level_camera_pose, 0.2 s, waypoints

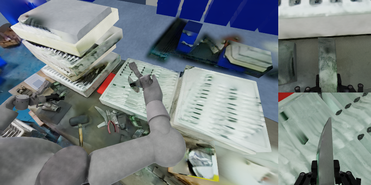R -40 702 525, -35 75 56, 85 1 53, 25. L -640 827 481, 34 72 61, 87 1 -49, 21. Camera 888, 1 85 53, 100 -1 0
R490675381465575556585501553025 L340707370534572561587501451021

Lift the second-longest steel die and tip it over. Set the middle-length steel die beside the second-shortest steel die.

R490676381465575556585501553000 L337708373532572562588501453000
